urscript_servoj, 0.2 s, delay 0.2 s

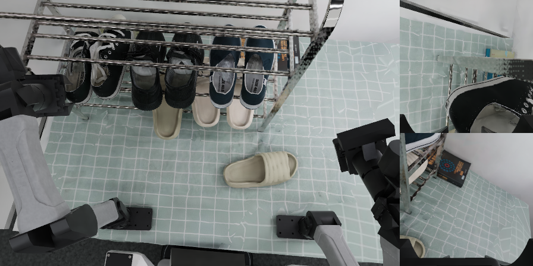R joints 3 44 67 -59 4 -27, 204 -323 282, 81 -3 -59, 26 -88 40, 49. L joints 24 82 98 -75 -1 -73, 306 397 291, 46 23 -86, 87 6 48, 46. Camera 23 48 915, 30 1 -96, 5 -100 0
servoj([0.0505, 0.7619, 1.1707, -1.0367, 0.0659, -0.4725]) # right
rq_move(88) # right
servoj([0.4145, 1.4348, 1.7117, -1.3082, -0.0216, -1.2682]) # left
rq_move(95) # left

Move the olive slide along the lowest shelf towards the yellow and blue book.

rq_move(86) # right
servoj([0.4194, 1.3904, 1.7592, -1.3745, -0.0267, -1.2671]) # left
rq_move(97) # left
